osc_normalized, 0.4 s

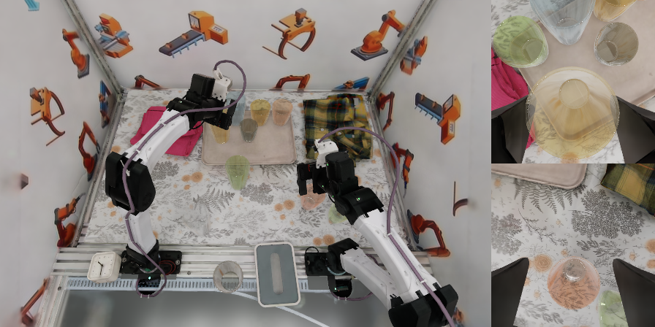R 244 -226 156, 73 20 -65, 26 -97 0, 95. L 469 89 181, 64 -34 -69, -47 -88 0, 83. Camera -137 -6 946, 48 0 -88, 1 -100 0

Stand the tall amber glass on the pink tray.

[-0.159, -0.082, -0.030, 0.009, -0.015, 0.006, -0.99, 0.114, -0.042, -0.051, 0.000, -0.002, 0.028, 0.13]
